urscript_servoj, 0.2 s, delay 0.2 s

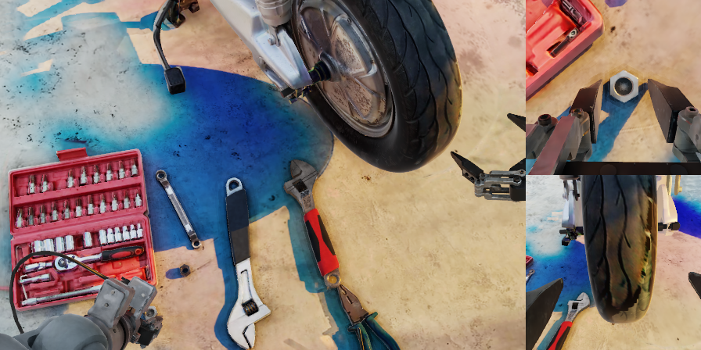R joints -101 44 52 111 41 -14 -23, 449 -359 362, 84 34 -42, 38 -93 0, 101. L joints 16 -47 80 -83 -74 15 -16, 380 153 12, 32 -26 -91, -64 -76 0, 38. Camera 103 12 1191, 38 -8 -92, -20 -98 0
servoj([-1.7582, 0.7757, 0.9152, 1.9311, 0.7130, -0.2432, -0.4032]) # right
rq_move(1) # right
servoj([0.2720, -0.8166, 1.3955, -1.4533, -1.2834, 0.2578, -0.2863]) # left
rq_move(160) # left

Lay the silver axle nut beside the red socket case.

rq_move(0) # right
servoj([0.2029, -0.6877, 1.3844, -1.6626, -1.2998, 0.3360, -0.3410]) # left
